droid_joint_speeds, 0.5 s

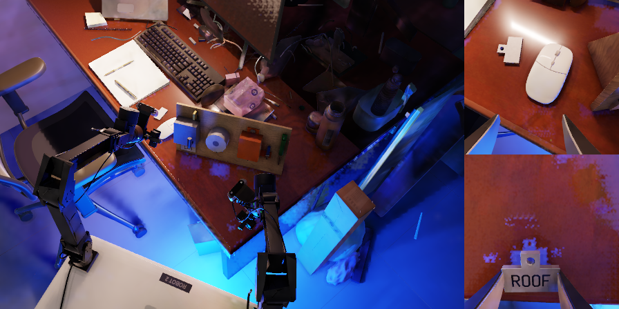R joints 22 97 66 -40 -8 -48, 336 -144 40, 23 26 -94, 93 -35 13, 55. L joints 1 100 66 -13 3 4, 468 297 78, 66 -4 -75, -8 -100 -2, 63. Camera -153 -269 1244, 47 19 -86, 37 -93 0

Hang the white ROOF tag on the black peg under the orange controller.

[0.03, -0.10, -0.27, 0.54, 0.02, 0.34, 0.84, 0.14, 0.65, 0.90, -0.47, 0.12, 0.16, 0.29]
